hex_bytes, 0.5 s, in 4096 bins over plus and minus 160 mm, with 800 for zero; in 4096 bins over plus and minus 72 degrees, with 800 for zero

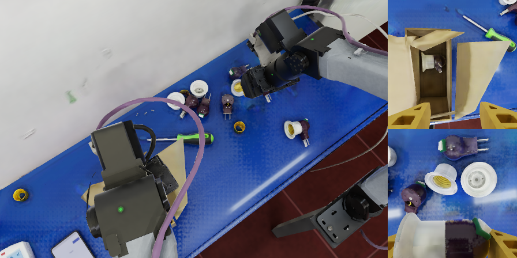R 162 714 398, -23 94 24, 90 11 41, 57. L -90 594 132, -8 93 35, 84 -12 52, 39. Camera 816, 0 93 36, 100 0 0

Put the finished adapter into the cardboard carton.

91536772898D6CBACBD469E3ABC85C64483B751970
